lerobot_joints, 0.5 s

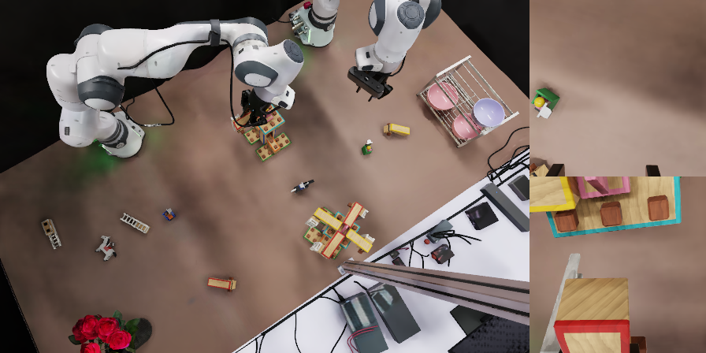R joints 55 25 6 -79 -10 78 -25, 316 -59 328, -9 -43 -90, 100 -8 -6, 32. L joints -56 -16 31 -127 8 118 47, 464 345 346, 5 -5 -100, -96 -26 -4, 49. Camera 724 -233 1329, -19 12 -97, 53 85 0
{"right_j1.pos": 55.2, "right_j2.pos": 24.5, "right_j3.pos": 5.5, "right_j4.pos": -79.1, "right_j5.pos": -9.7, "right_j6.pos": 78.4, "right_j7.pos": -24.8, "right_grip.pos": 36, "left_j1.pos": -55.7, "left_j2.pos": -16.3, "left_j3.pos": 31.2, "left_j4.pos": -127.2, "left_j5.pos": 7.6, "left_j6.pos": 117.9, "left_j7.pos": 47.1, "left_grip.pos": 56}

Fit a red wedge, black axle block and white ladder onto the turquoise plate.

{"right_j1.pos": 57.7, "right_j2.pos": 28.3, "right_j3.pos": 5.8, "right_j4.pos": -75.5, "right_j5.pos": -15.5, "right_j6.pos": 77.9, "right_j7.pos": -28.1, "right_grip.pos": 0, "left_j1.pos": -55.6, "left_j2.pos": -17.4, "left_j3.pos": 31.1, "left_j4.pos": -128.0, "left_j5.pos": 8.0, "left_j6.pos": 118.2, "left_j7.pos": 46.7, "left_grip.pos": 56}
